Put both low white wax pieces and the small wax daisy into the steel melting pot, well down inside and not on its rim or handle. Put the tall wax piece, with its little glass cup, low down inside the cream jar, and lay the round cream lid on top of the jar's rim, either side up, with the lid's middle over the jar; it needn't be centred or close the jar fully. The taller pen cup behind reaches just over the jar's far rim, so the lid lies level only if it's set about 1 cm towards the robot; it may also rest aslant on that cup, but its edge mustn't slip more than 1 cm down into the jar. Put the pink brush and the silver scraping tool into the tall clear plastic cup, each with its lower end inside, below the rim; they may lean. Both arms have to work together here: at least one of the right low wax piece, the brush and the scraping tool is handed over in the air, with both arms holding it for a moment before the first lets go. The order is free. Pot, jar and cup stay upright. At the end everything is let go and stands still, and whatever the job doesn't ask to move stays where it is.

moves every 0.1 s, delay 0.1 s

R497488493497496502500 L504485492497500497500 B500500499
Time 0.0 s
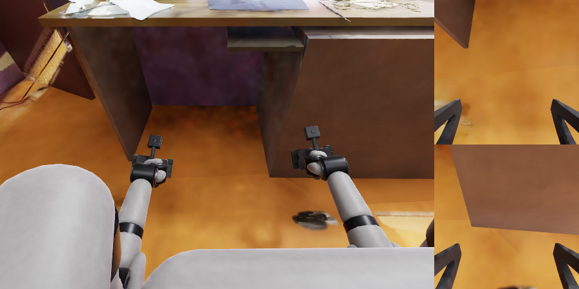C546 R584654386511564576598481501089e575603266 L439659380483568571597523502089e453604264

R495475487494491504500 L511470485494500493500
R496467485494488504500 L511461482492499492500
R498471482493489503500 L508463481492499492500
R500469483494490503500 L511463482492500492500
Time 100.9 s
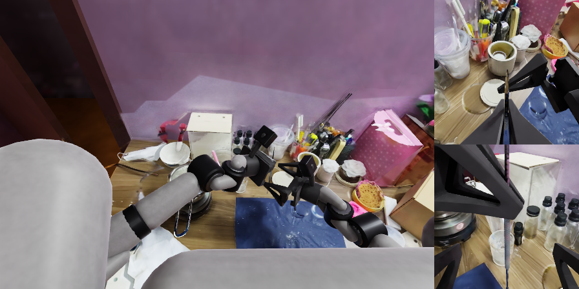C546 R539633347424517563564501577089e597597233 L540623349577545546555492417004e439592271

hold
R513500492498502499500
R526500485496504497500
R523501487496503498500
R514511493492505497500
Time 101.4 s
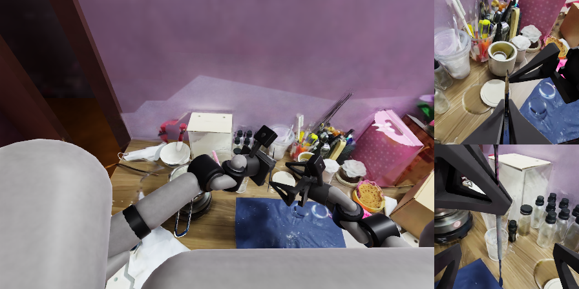C546 R546632344427521565566499575089e600595231 L540622349577545546555492417004e439592271

R512513500490508496500
R512510504491509495500 L496486503500498501497
R510509506492508495500 L492471506500497501497
R507508506493507496500 L491465509500497501497
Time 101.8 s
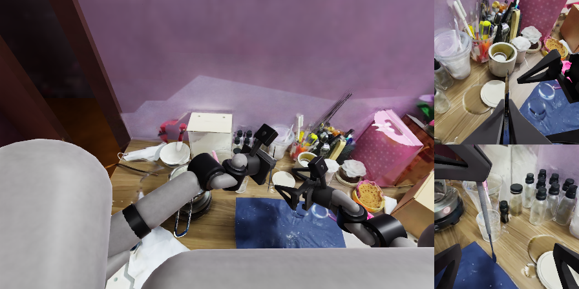C546 R550637345436534569574504567089e601593230 L540617349576545547556491418004e439591271

R506507507493507497500 L481475515500493502497
R504506508493507497500 L476483517499490503497
R503505508493507497500 L474485518499489504497
R503505508494507497500e502499511 L474486517499489504497
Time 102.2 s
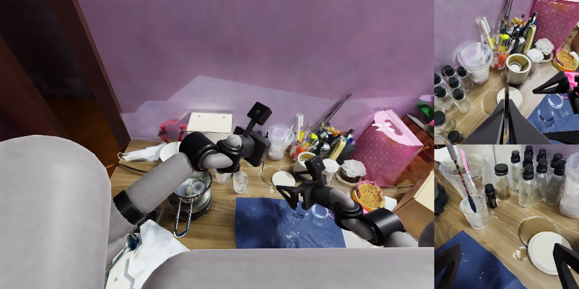C546 R552642347445545571581506559089e601594232 L532607356568547556566493425004e438590273

R504506508493507497500e502499512 L473485519500488503497e506508498
R505507507493506497500 L475485520500489502497e510511497
R507506508493507496500 L477489518499489501497
R506508508493508496500 L476490518498488502497
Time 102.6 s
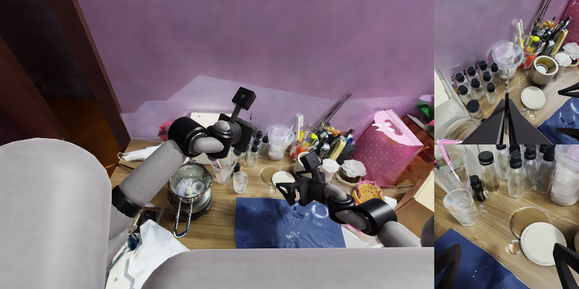C546 R554644350454554571586506551089e601594236 L520602364556550566577497437004e440591273

R505508507493507497500 L476490518499489503497
R505509508493507497500 L477496519499489502497e522515499
R506509508492508497500 L473503521498488503497e527518497
R505507508493507497500 L479505517498489501497
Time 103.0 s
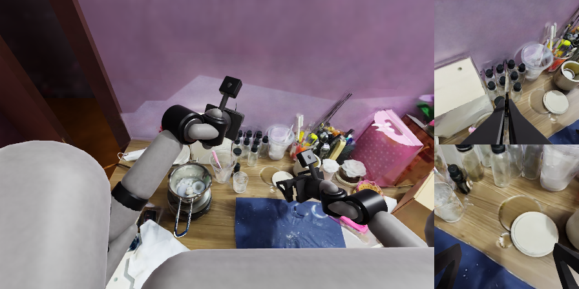C546 R557649352465563569591505541089e598596241 L507599373539553575588502453004e444594274

R506508509493508497500 L491516512496494501497
R507511509491509496500 L489526514495494503497
R503507506494507498500 L491520510496496503497e517508499
R502504507495506498500 L498516506497499501497e519510497
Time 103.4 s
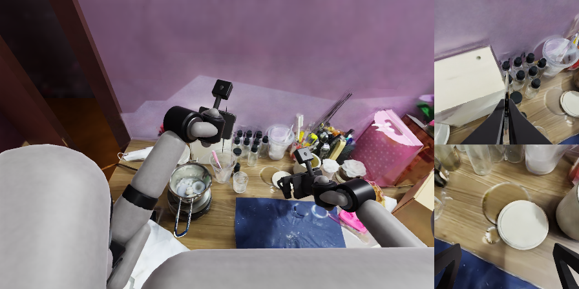C546 R559652355476571566595504531089e594599246 L503607377531558575592503460004e450598274

R503508506493506497500 L506517503496501499497
R503509506493506497500e478512511 L505523502495501500497
R501502505497504499500e480512504 L503515501496500501497
R501502504497504500500 L505511500e514506498
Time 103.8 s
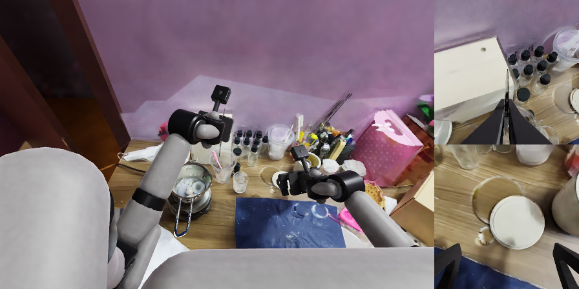C546 R559654358482576562597502525089e589602250 L503613378531562572592501460004e455600273

R504504503496504499500 L505510501498501500497e515507497
R504505503496504498500 L505514498496501499497
R503501505498503498500e484507504 L503512500497501500497
R504501504498503498500e482508503 L502510501497501500497
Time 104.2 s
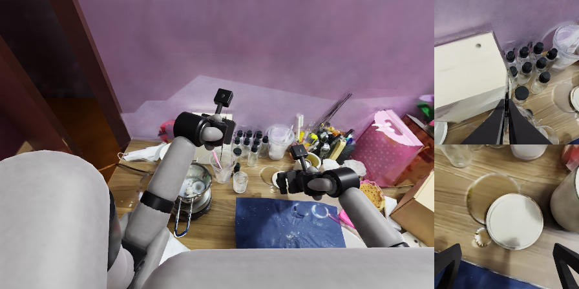C546 R561656358488580559598500521089e585604252 L504616379530563571592501460004e458601273

R501503502497503500500 L502510501
R502504501497503500500 L503508501e509503499
R504504501497502499500 L503507501498501500497e510503499
R503501501 L504504500
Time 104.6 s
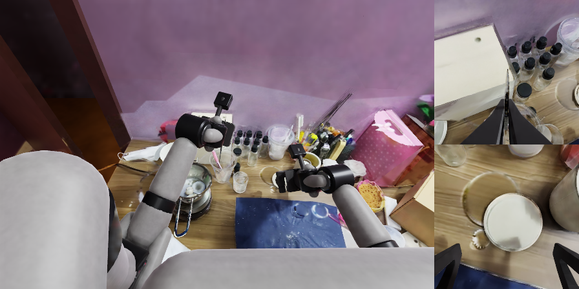C546 R561658358489582556598501518089e580606253 L505619380530564571591502460004e459601273

R502499502e492503499 L502503499
Re492504498 L501503499
L501503499
L500502500
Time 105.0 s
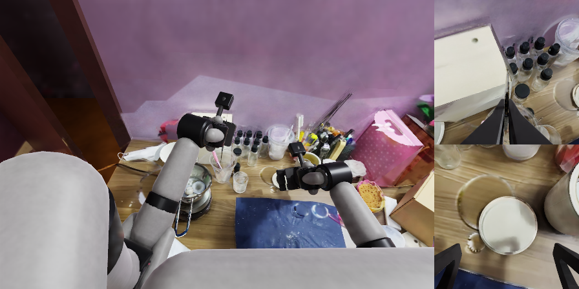C546 R561657360491582557598499518089e579606254 L505619379531565570591501459004e460602273

R502500499
R502500499
hold
hold
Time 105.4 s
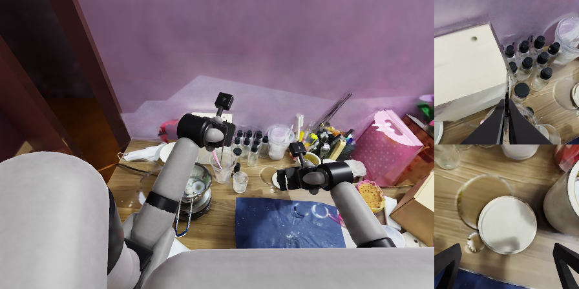C546 R562657360491582556598499517089e579606254 L505620379531565569591501459004e460602273

hold
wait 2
R500502501503501501500 L500503500
R500504503505501501500 L501506500
R500506502504500501500 L501505501
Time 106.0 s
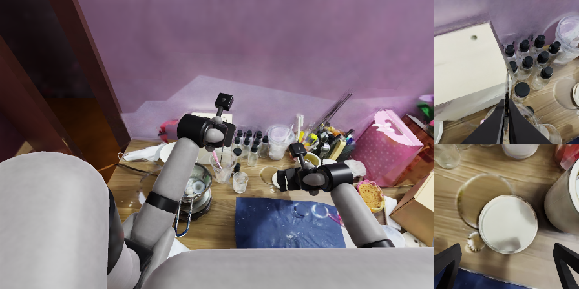C546 R562658360490580559599500517089e578607253 L505621379530566569591501459004e460602273

R499506503504500501500 L502506500499500500497
R501508503504500500500e493504493 L503505501
R501509500503500500500e492504493 L503504501
R499508500503500501500 L502504502500500500497
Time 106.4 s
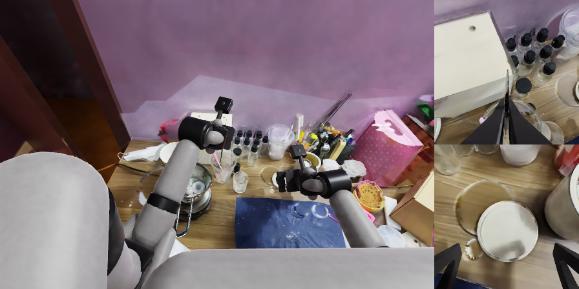C546 R562660361490577563599500517089e577608251 L505624379529567568592500460004e461602273

R500507502504500501500 L502505502
R501508501503500500500 L503504501
R501509500502500500500 L503503501501501500497
R501508500502500500500 L504504501500501500497
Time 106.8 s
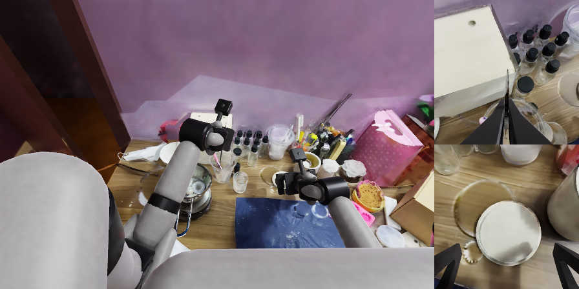C546 R562662361489574566599500517089e576608249 L504626380529568567592500460004e461602273

R500507500 L504505501e506501499
R499508499 L504505501500501500497e506502499
R499508499501500501500 L505504500
R499507499 L503506500499500500497
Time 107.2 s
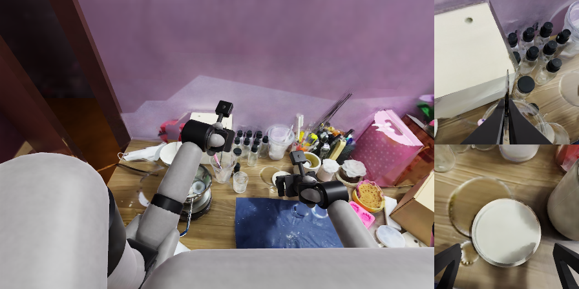C546 R562664361489573567599500516089e576609249 L505629380529569566592500460004e462602273

R499508499 L503505501
R499508502 L503504501
R499506503 L502504501501501501497
R498504505 L503504501500501501497
